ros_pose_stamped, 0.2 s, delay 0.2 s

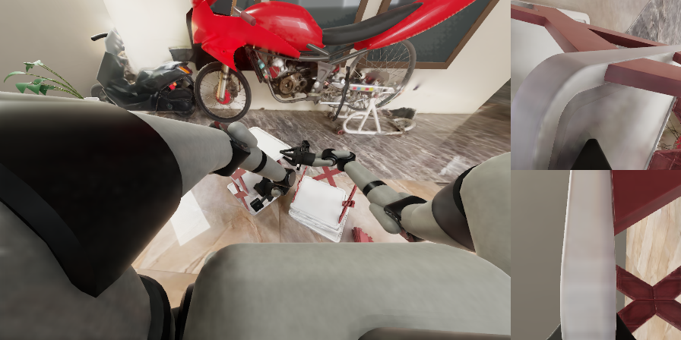R 579 -58 330, 34 94 -1, -1 -1 -100, 14. L 508 58 180, 55 61 -57, 24 54 81, 0. Base. Camera 63 59 751, 70 0 -71, 0 -100 0
right_pose: {position: {x: 0.5786, y: -0.0578, z: 0.3298}, orientation: {x: -0.699, y: 0.124, z: -0.121, w: 0.694}}
right_gripper: {position: 0.0135}
left_pose: {position: {x: 0.5079, y: 0.0581, z: 0.1805}, orientation: {x: 0.240, y: 0.853, z: 0.417, w: 0.203}}
left_gripper: {position: 0.0000}
base: {forward: 0.0000, left: 0.0000, turn_left: 0.000}

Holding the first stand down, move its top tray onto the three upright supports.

right_pose: {position: {x: 0.5772, y: -0.0565, z: 0.3356}, orientation: {x: -0.703, y: 0.124, z: -0.116, w: 0.691}}
right_gripper: {position: 0.0000}
left_pose: {position: {x: 0.5051, y: 0.0579, z: 0.1737}, orientation: {x: 0.238, y: 0.858, z: 0.410, w: 0.199}}
